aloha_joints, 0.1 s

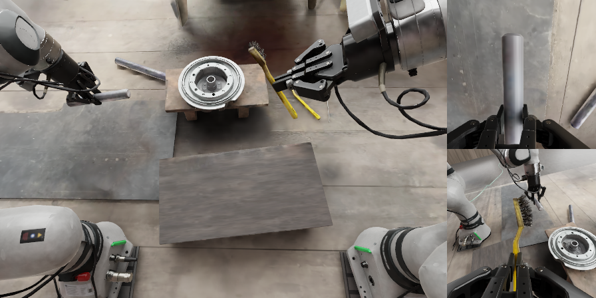R joints 29 -46 -3 -161 63 128 -85, 289 -78 394, 4 83 -56, 97 -16 -17, 8. L joints 8 -5 3 -148 -17 139 -68, 426 433 153, 0 -19 -98, 100 1 0, 29. Camera -1 2 775, 38 6 -92, 3 -100 -5
[0.134, -0.093, 0.045, -2.584, -0.296, 2.433, -1.178, 0.33, 0.514, -0.800, -0.052, -2.806, 1.096, 2.242, -1.487, 0.09]

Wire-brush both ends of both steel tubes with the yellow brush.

[0.132, 0.057, 0.022, -2.611, -0.161, 2.651, -1.283, 0.00, 0.515, -0.798, -0.048, -2.805, 1.102, 2.245, -1.491, 0.00]
